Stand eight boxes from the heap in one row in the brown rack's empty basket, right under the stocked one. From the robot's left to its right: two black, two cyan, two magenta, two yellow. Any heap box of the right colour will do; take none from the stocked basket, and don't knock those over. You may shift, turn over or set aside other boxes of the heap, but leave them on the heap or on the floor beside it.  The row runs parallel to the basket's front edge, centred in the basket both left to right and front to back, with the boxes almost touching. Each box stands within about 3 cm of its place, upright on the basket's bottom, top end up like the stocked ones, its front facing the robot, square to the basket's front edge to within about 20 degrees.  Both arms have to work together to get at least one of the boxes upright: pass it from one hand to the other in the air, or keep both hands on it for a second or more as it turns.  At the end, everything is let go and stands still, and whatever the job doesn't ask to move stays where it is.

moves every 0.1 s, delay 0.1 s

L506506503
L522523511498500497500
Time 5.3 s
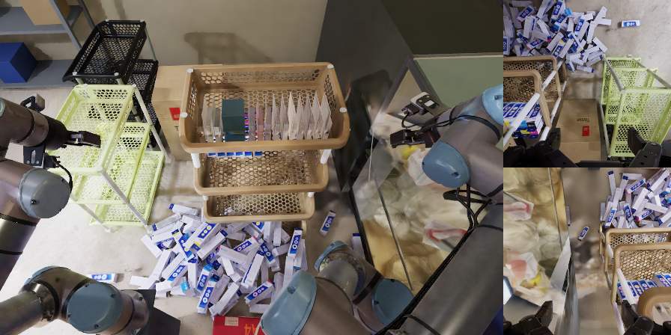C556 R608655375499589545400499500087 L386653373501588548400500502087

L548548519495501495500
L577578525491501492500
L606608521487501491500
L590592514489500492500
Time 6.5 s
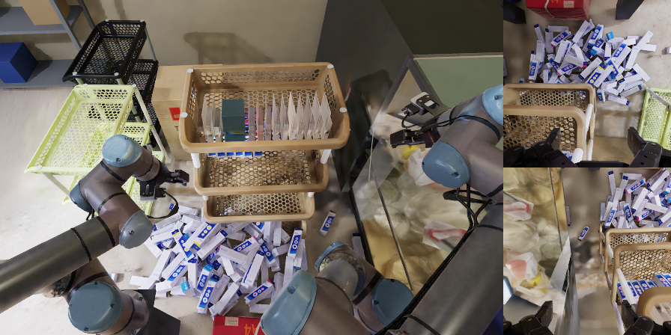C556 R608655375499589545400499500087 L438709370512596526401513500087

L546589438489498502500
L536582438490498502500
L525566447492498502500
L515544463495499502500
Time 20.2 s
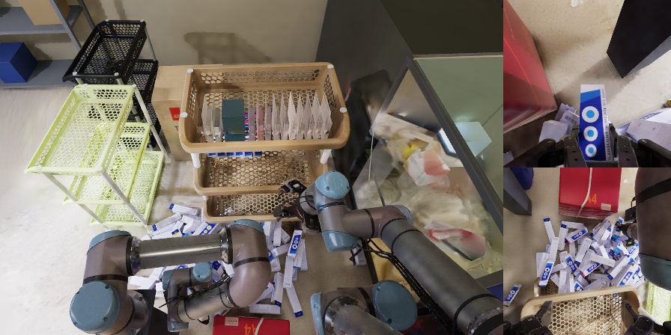C556 R533731351475596512403475498087 L444864306490597480410500544040

hold
L503498503501500500490
L511493513506500499490
L522486529512500498490
L535475547520499497490
L549461565527499495490
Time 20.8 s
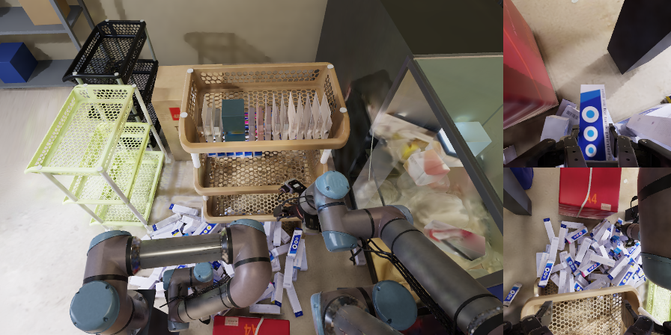C556 R533731351475596512403475498087 L447863309491598484410499544040

L561444580534498493490
L569426591540496491490
L555437573532497492490
L557423576535495490490
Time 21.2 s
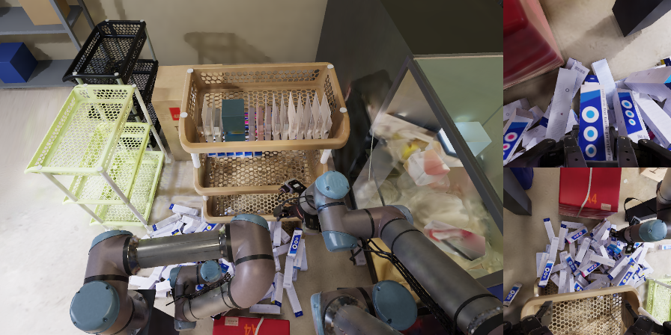C556 R533731351475596512403475498087 L461851326497599510410493542040

L558408577537494488490
L546423561530495490490
L547407564533494488490
L545395563534492486490
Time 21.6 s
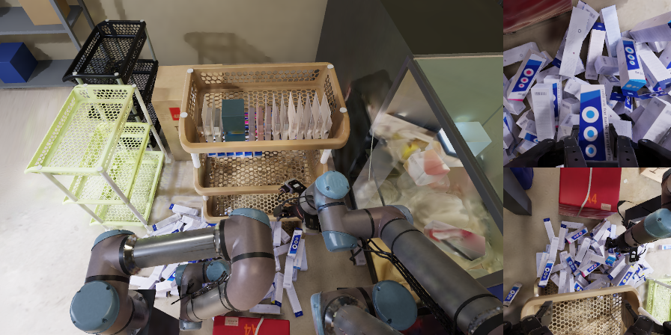C556 R533731351475596512403475498087 L475832343505593537407491536040

L534414549527494488490
L533404549528493487490
L528401545528492486490
L524398542528492486490
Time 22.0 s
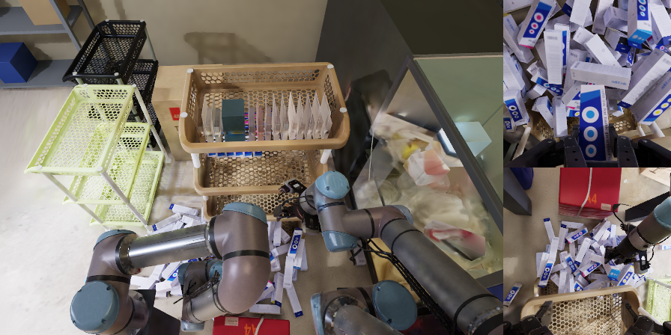C556 R533731351475596512403475498087 L485810356512580559404494529040

L519406535525493487490
L513425526519494490490
L508450516513496493490
L504470509507498496490
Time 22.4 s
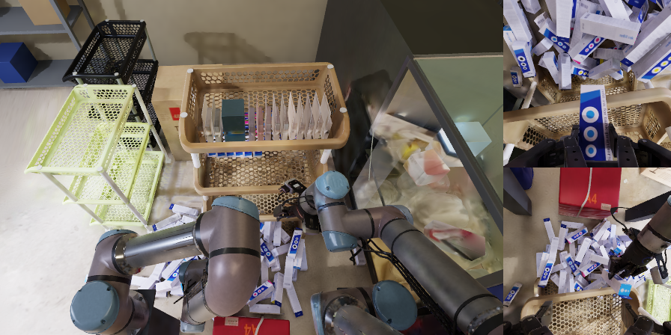C556 R533731351475596512403475498087 L490788365517564575403499522040

L502485505504499498490
L501493502
L500497501
L500498501
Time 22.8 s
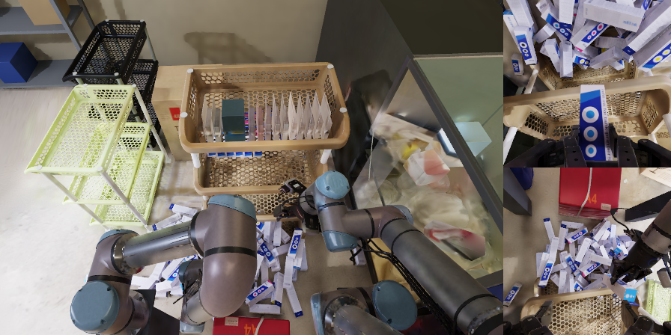C556 R533731351475596512403475498087 L491783366517560578402501521040

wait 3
L500501506501498500490
L500503512502497500490
L500504518503496499490
L500506521504495499490
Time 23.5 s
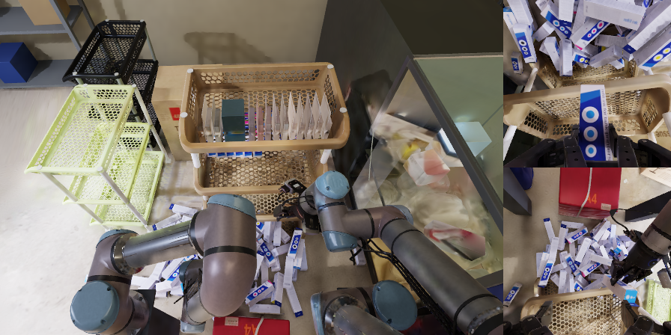C556 R533731351475596512403475498087 L491782367517560579402501520040

L500507523505495500490
L500507524505495500490
L500507524505495500490
L499507523504495500490
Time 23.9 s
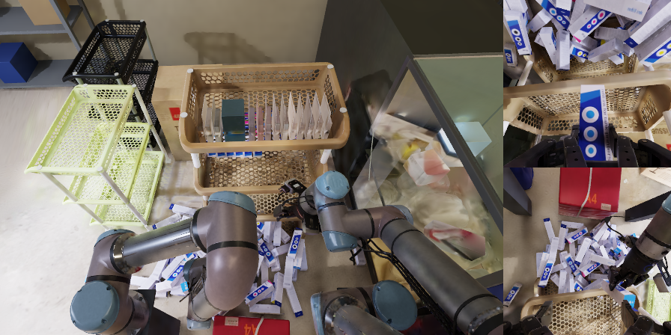C556 R533731351475596512403475498087 L492784373514557581401501516040

L499507523504495500490
L499508523504495500490
L499508523505495500490
L499508524505495500490
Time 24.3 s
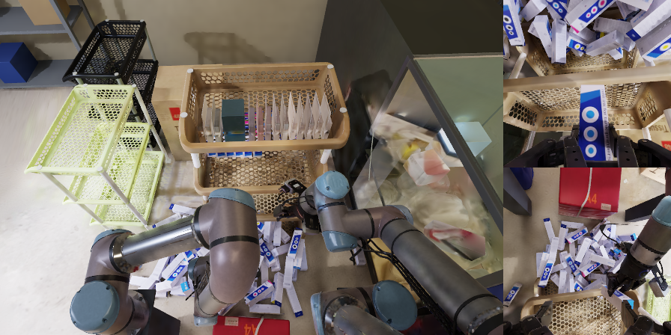C556 R533731351475596512403475498087 L492785378511554584401501512040

L499508524505495500490
L499508524505495500490
L500507524505495500490
L500507522504495500490
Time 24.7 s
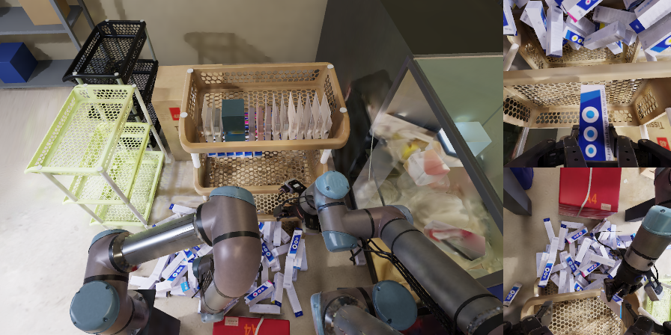C556 R533731351475596512403475498087 L492787384507550586400501508040

L500507522504495500490
L499508522504495500490
L499508523504495500490
L499508524504496500490
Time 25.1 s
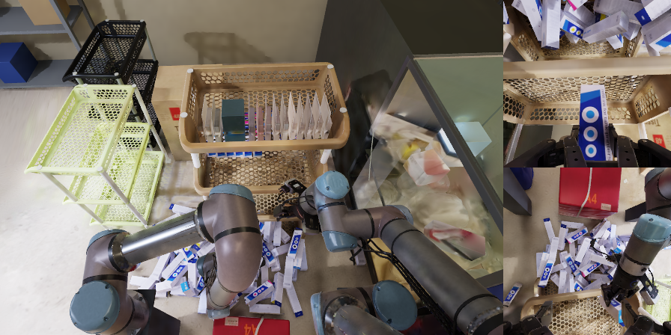C556 R533731351475596512403475498087 L492788389504547588400501504040

L499508524504496500490
L499508524504496500490
L499508522504496500490
L499509522502497500490
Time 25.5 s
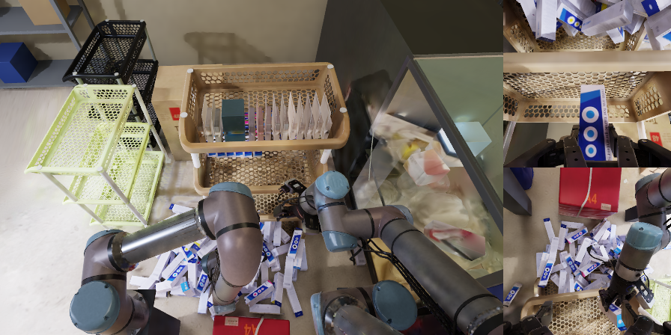C556 R533731351475596512403475498087 L492790395501544590400502501040

L498511521
L498512521
L498513521499499500490
L498513521
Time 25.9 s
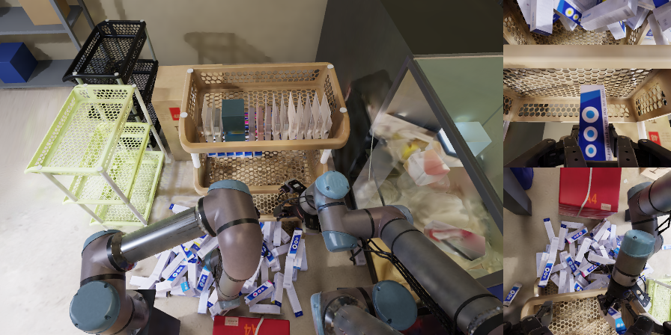C556 R533731351475596512403475498087 L492792400499543591400502499040

L498514522
L498513520
L498513520498499500490
L498513520
